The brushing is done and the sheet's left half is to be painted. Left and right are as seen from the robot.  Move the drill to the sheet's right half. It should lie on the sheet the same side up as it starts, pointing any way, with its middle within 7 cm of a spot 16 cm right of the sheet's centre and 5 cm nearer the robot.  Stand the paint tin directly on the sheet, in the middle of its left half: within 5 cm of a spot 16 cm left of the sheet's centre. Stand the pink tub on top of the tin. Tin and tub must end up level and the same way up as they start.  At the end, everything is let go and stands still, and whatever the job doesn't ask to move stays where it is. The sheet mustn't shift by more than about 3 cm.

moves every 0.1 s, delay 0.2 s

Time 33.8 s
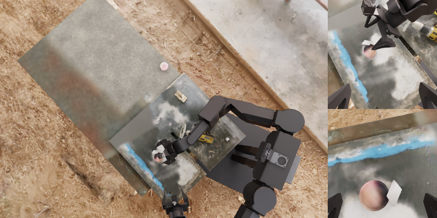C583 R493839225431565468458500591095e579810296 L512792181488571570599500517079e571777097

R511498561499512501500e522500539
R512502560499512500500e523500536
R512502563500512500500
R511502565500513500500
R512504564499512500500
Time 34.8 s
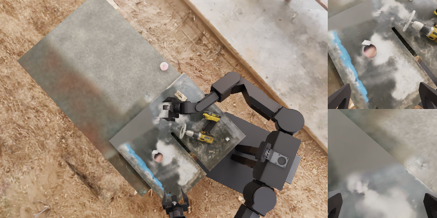C583 R500840291424564504505500600095e601810329 L512792181488571570599500517079e571777097

R509508573499516500500
R510511575499516499500
R510513574499516499500
R510514574499516499500
R510516573499516499500
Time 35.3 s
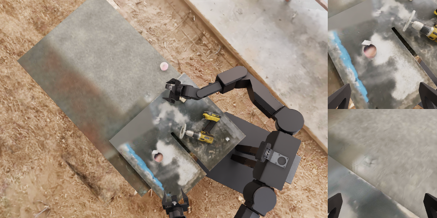C583 R504842323426563521527500596095e610811337 L512792181488571570599500517079e571777097

R510517568499515499500
R511517563499514499500
R510513548499511499500
R509510538499509499500
R506506521499505499500
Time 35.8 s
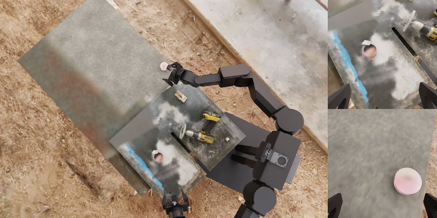C583 R507848352432563537547500588095e614811339 L512792181488571570599500517079e571777097

R504503511499503499500
R502500504
R502500503
R501500503
R501500503
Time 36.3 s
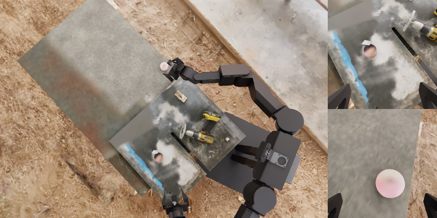C583 R508850358435564540552499585095e615811339 L512792181488571570599500517079e571777097

R502500503
R501499502
R501499502
R501499502
R501499502
R501499502
R501499502
R501499503
R501499502
R494506508
R487512514
R484525519499503500500
R478531512
R483532502
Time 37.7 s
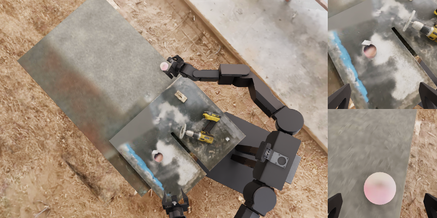C583 R507854365435564541553499585095e613812338 L512792181488571570599500517079e571777097

R495531502500503498500
R500522501
R500519497
R497512492
R496506491
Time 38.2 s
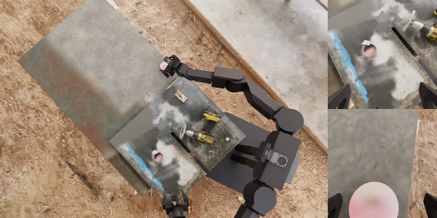C583 R503865369436564543555499583095e606814332 L512792181488571570599500517079e571777097

R495504491
R496503491
R496503491
R495503491
R495503491
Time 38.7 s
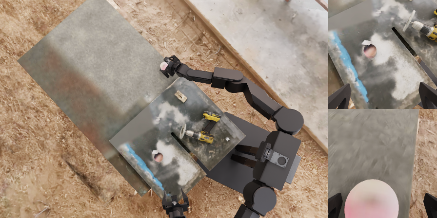C583 R503867369437564543556499583095e605815332 L512792181488571570599500517079e571777097

R496503491
R496503491
R495503490
R495502490
R495502491
R495502490
R495502491499498500494
R495502490499498501494
R496502492500499501488
R496503492499499500488
R496503491499499500488
R496502492499499500488
R496503491499499500488
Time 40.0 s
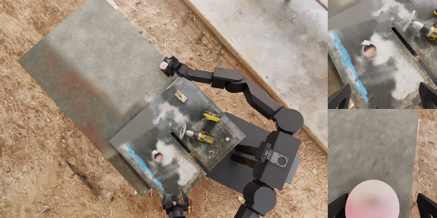C583 R503867369436564543555499583077e605815332 L512792181488571570599500517079e571777097

R496502492500499500488
R496502491500499500488
R496502491499498500488
R495502490499498500488
R496502491500499500488
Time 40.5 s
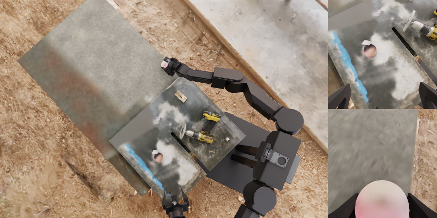C583 R503867369436564543556499583055e605815332 L512792181488571570599500517079e571777097

R496502491500499500494
R495503490499498500494
R495491490499498500494
R496479491500498500504
R494457491
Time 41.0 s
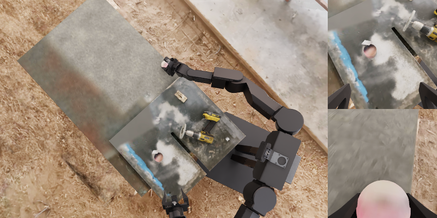C583 R503867369437564543556499583052e606814332 L512792181488571570599500517079e571777097

R492438491501497503500
R493427483502495504500
R494433465502492503500
R492460438502485503500
R492480422502480503500
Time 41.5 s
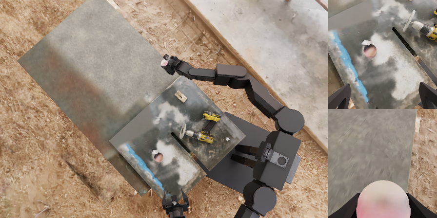C583 R503848364437567541555501583052e608808336 L512792181488571570599500517079e571777097

R496493418502478501500
R500502421501479500500
R501503424501480500500
R500501423501479501500
R499500419501479501500
